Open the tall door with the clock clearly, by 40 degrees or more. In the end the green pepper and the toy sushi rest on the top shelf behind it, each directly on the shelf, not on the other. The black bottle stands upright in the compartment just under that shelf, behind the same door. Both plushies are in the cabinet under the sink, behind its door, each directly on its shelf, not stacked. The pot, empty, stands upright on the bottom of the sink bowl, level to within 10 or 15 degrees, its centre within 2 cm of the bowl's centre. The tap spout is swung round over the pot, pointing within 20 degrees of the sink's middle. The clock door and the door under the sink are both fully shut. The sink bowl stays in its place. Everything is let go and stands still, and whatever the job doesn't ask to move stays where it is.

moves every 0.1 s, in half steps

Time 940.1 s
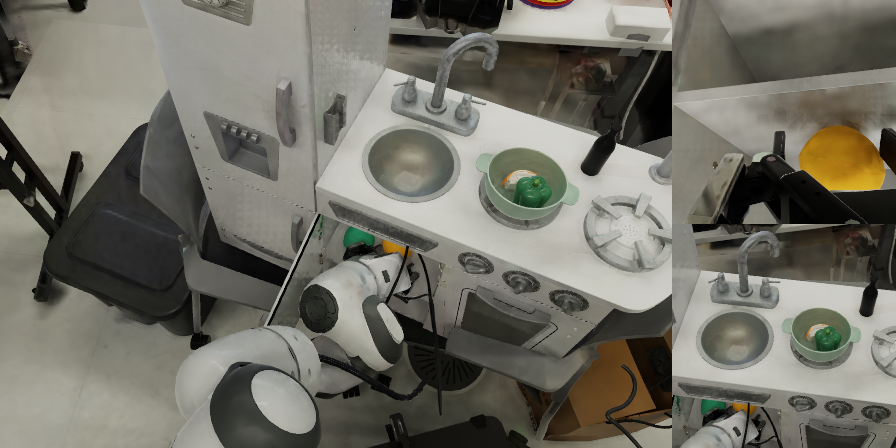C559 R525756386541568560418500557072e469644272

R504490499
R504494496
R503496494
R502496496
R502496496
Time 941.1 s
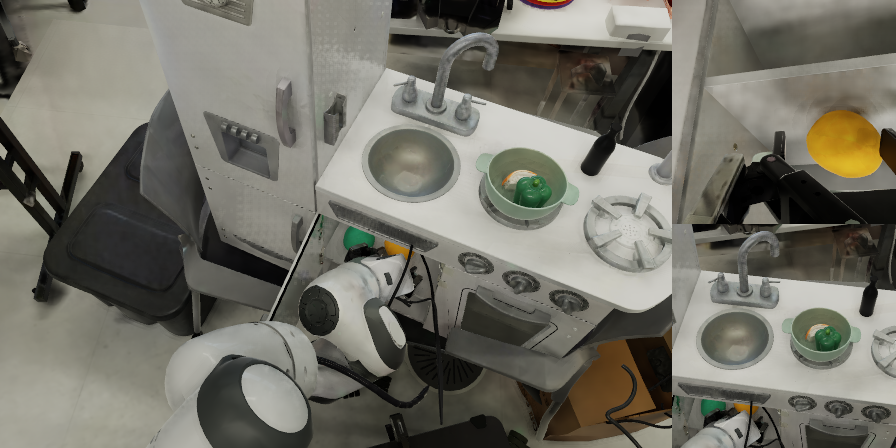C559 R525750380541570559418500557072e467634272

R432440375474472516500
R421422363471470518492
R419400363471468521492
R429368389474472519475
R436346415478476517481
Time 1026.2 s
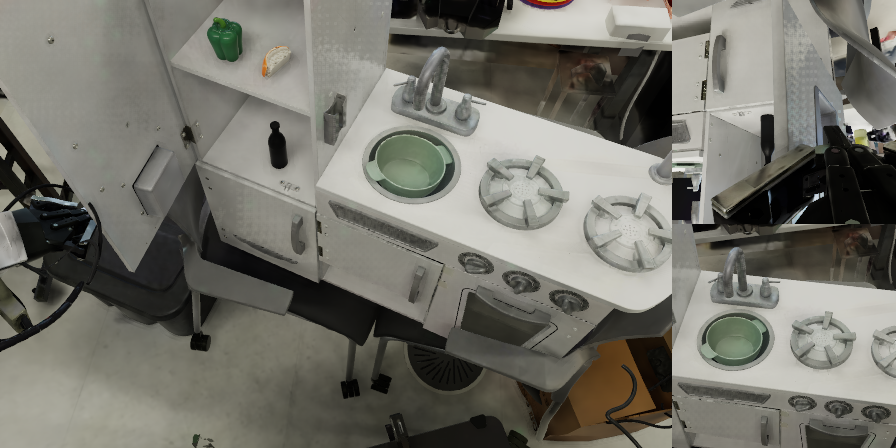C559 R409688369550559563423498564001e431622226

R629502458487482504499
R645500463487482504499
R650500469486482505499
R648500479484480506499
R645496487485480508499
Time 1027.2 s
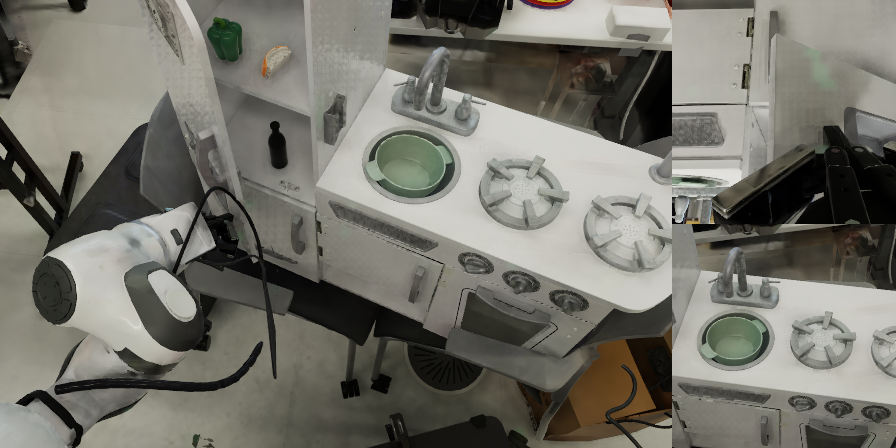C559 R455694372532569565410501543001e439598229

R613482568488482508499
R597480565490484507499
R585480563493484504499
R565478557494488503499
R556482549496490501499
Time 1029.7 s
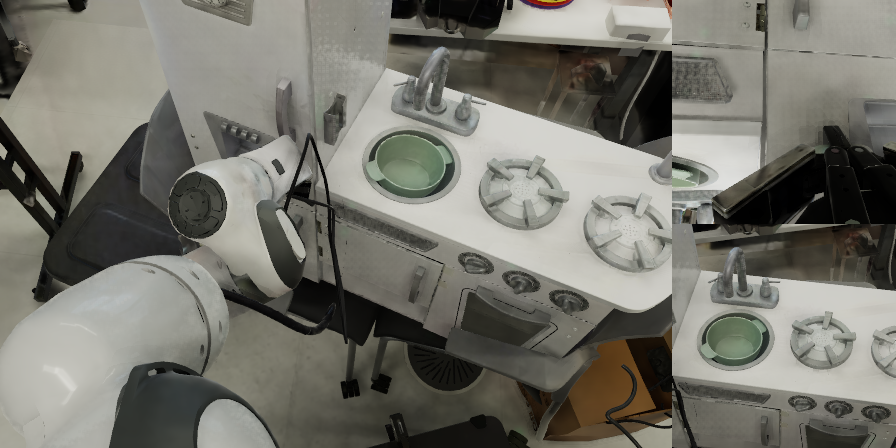C559 R474692391517574565404498528001e463588255

R522500504
R522500504
R515496489500502497514
R508492476500502497507
R502486455500502497521
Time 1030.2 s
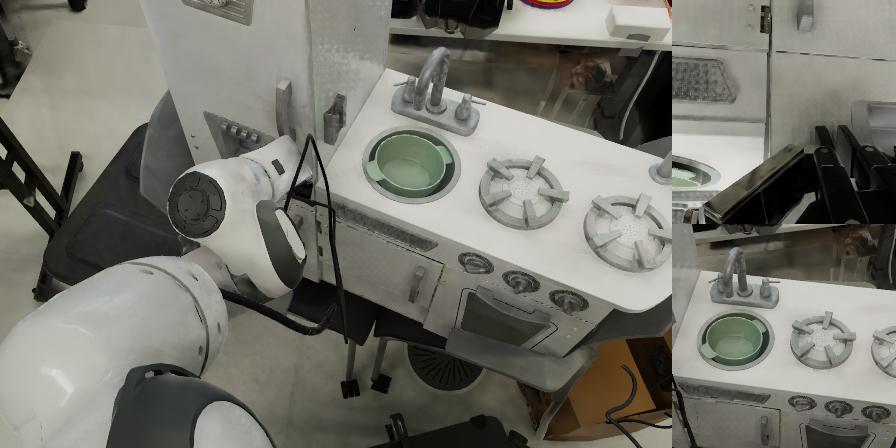C559 R475692390519575564404500528011e462588254

R495480435501502499512
R481478423500502500531
R471476415501502504522
R469474415503502506532
R473474417503504506523
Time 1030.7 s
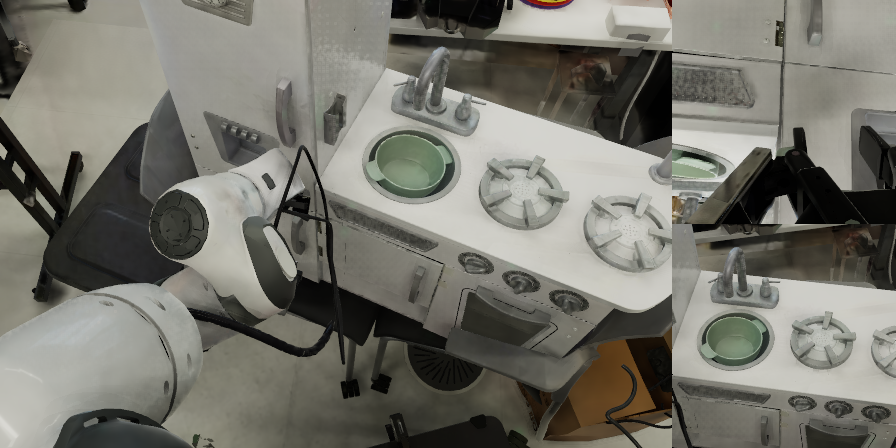C559 R474689381521575563404503528050e458584247

R475474420504504507532
R475474422502502509522
R475478428502502509526
R478478434502502509516
R481482450505502509509
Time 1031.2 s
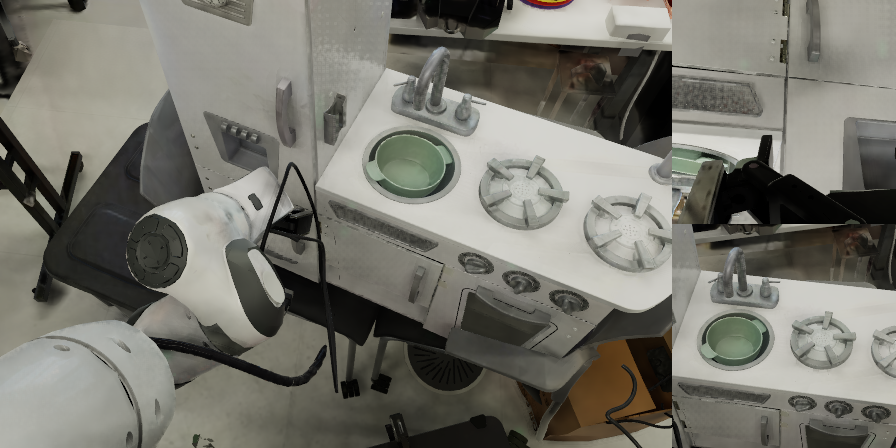C559 R472686371522575563404504528089e456579238

R485486462505502509500
R487490474505502509500
R489490483505502509500
R488490487505502509500
R486490488505502509500
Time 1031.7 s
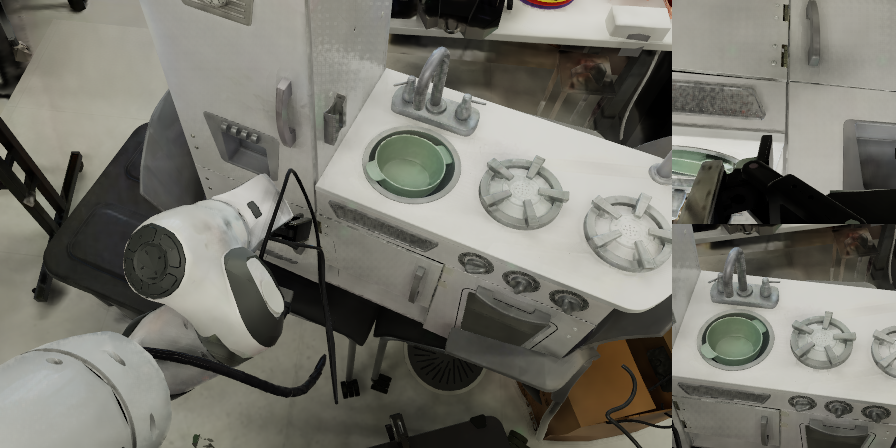C559 R471686369521575563404503529089e456578236

R488492487504502507500
R491494490
R495496494
hold
hold
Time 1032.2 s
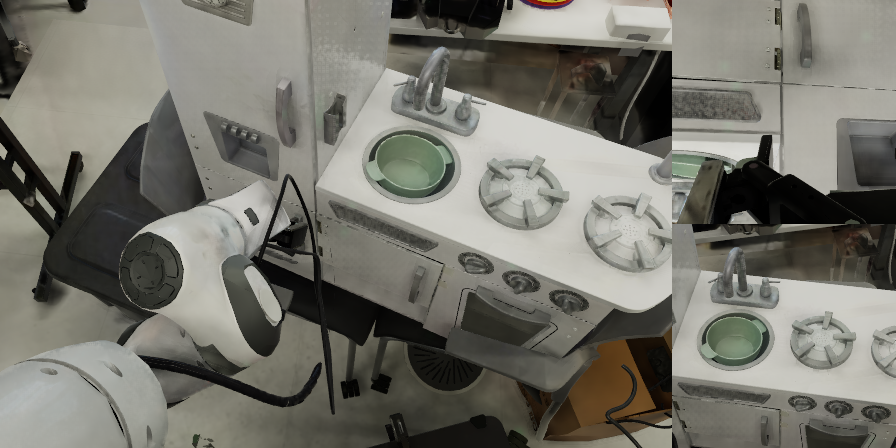C559 R470685367519575564404499529089e456577235

hold
hold
hold
hold
hold
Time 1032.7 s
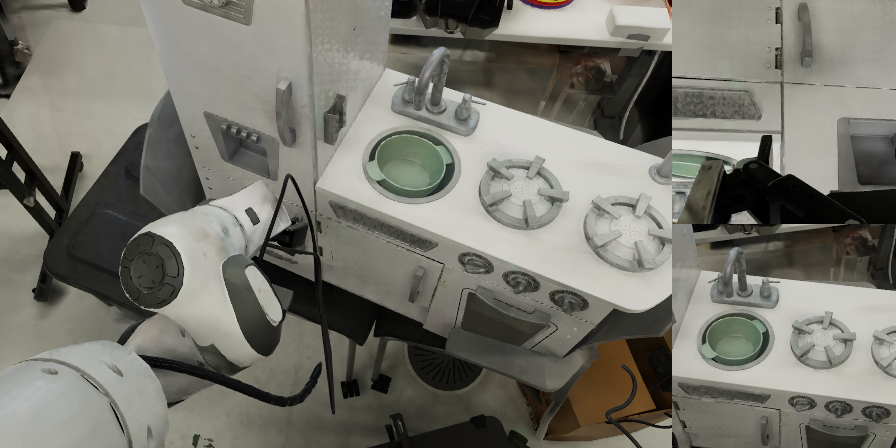C559 R470684367519575564404499530089e456577235

hold
hold
hold
hold
hold
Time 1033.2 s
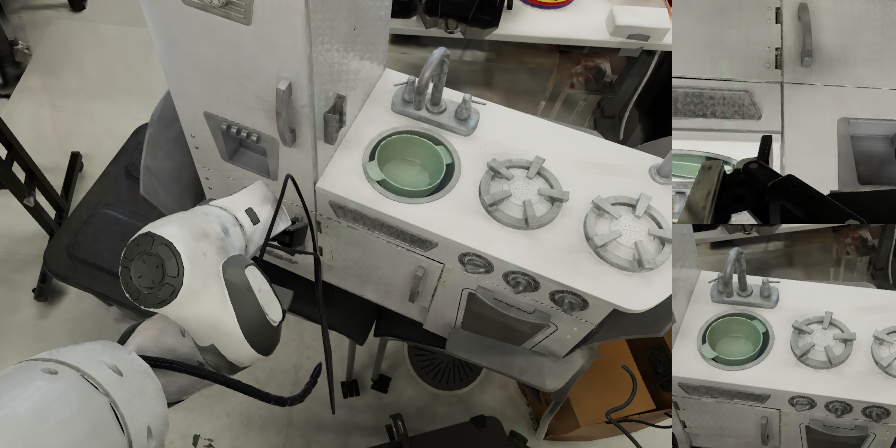C559 R470684367519575564404499530089e456577235

hold
hold
hold
hold
hold
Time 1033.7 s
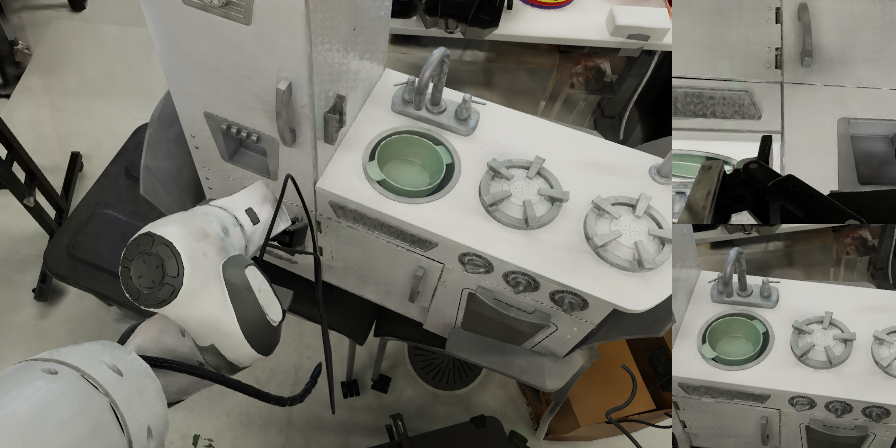C559 R470684367519575564404499530089e456577235

done
